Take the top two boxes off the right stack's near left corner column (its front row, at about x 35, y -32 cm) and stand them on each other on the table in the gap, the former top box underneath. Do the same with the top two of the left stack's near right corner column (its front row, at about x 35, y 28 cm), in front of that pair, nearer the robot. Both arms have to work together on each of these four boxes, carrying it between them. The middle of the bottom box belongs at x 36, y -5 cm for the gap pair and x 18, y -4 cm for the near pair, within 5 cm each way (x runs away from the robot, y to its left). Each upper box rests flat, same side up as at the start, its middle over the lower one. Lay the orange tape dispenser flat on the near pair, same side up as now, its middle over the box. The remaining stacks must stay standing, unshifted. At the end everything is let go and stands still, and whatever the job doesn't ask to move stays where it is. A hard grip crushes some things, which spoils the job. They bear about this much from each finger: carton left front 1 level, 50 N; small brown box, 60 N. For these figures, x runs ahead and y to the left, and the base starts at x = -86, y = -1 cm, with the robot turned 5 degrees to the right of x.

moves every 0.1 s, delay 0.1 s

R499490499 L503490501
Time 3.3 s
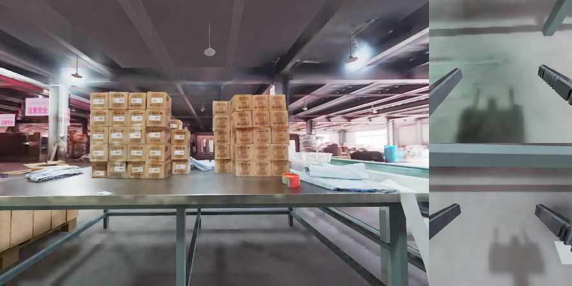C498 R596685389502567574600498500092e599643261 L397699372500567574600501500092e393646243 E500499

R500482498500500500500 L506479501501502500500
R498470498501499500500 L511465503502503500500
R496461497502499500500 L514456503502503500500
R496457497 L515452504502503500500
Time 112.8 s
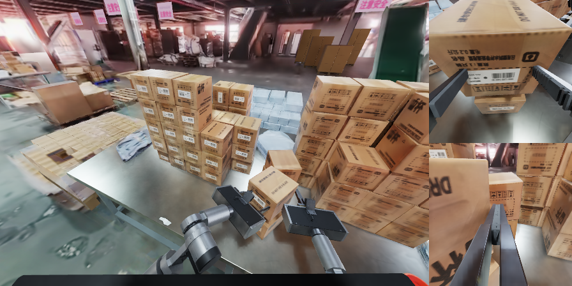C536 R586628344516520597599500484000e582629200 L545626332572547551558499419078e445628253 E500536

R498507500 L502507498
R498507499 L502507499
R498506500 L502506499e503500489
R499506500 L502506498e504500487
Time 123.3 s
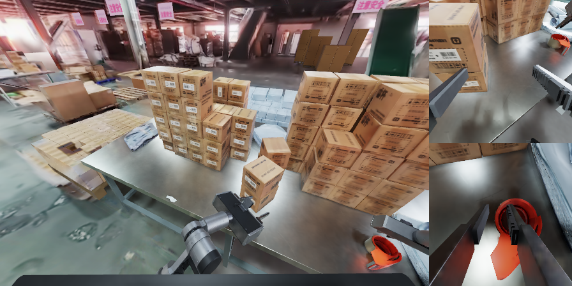C536 R673667317534584542577500436022e613641239 L547639332574546550556499417078e447635246 E500536

R499512501500500500506
R499512502
R500513501
R500513500
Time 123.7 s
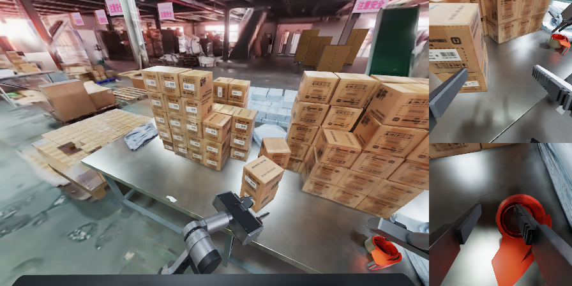C536 R673673318533585542577501436041e611642237 L547639332574546550556499417078e447635246 E500536

R499513500
R500513500
R500512500
R500510500
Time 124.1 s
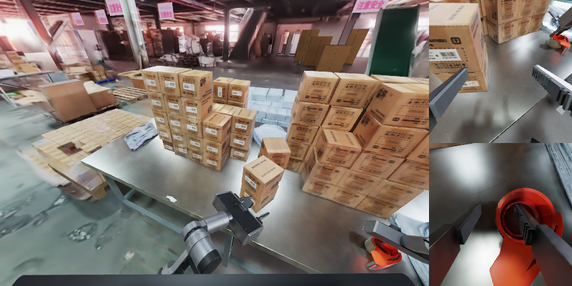C536 R673679318533585542577501436041e608642236 L547639332574546550556499417078e447635246 E500536

R500507500
R500504500
R500503500
R500504500
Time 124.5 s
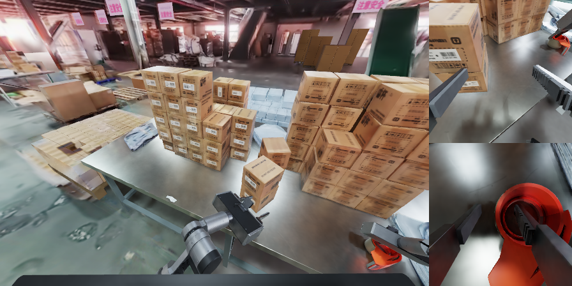C536 R673681319533585542577501436041e607642235 L547639332574546550556499417078e447635246 E500536

R500505500
R500505499
R500505499
R500503500
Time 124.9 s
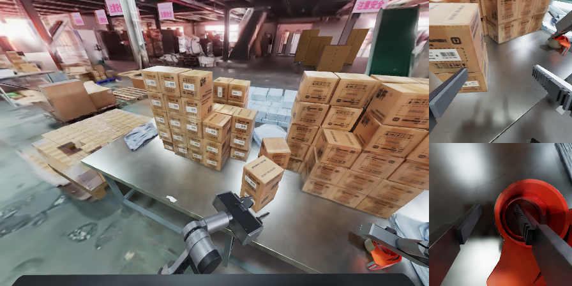C536 R673684318533585542577501436041e607642234 L547639332574546550556499417078e447635246 E500536

hold
hold
hold
hold
R500500500500500500460
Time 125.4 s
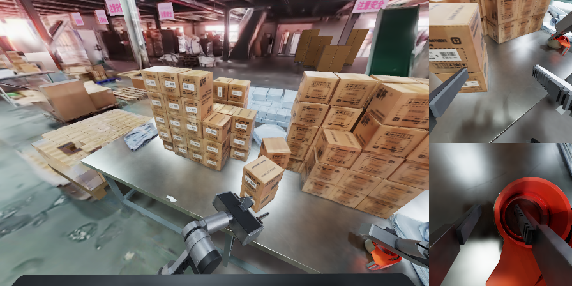C536 R673684318533585541577501436041e606642234 L547639332574546550556499417078e447635246 E500536

R500500500500500500460
R500500500500500500470
R500500500500500500483
R500500500500500500490
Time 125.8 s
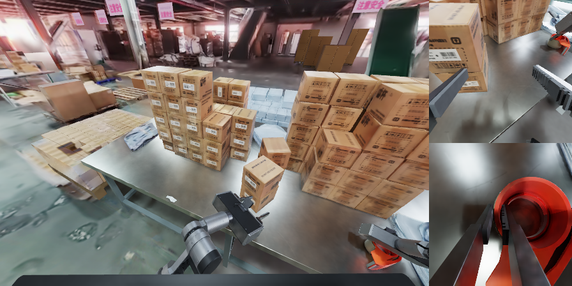C536 R673684318533585542577501436010e606642234 L547639332574546550556499417078e447635246 E500536

R500499500500500500491
R500499500500500500491
R499489500
R499479501
R486471508500496500491
R472466515500493500491
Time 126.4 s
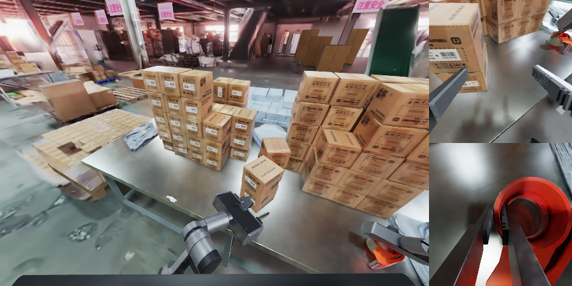C536 R671678319533585542578501437010e608642236 L547639332574546550556499417078e447635246 E500536

R465467519500492500491
R463469521500491500491
R463469521500491500491
R462468520500492500491
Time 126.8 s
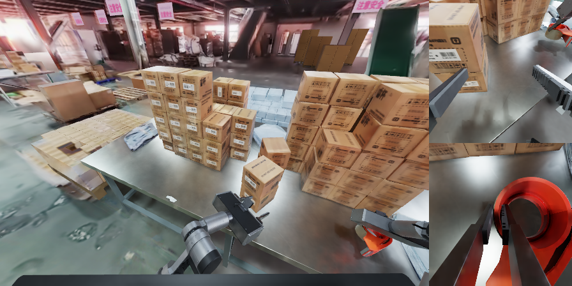C536 R656665327527585545585501448010e609642244 L547639332574546550556499417078e447635246 E500536

R461468521501491500491
R462469521501491500491
R463469521500491500491
R462468521500491500491
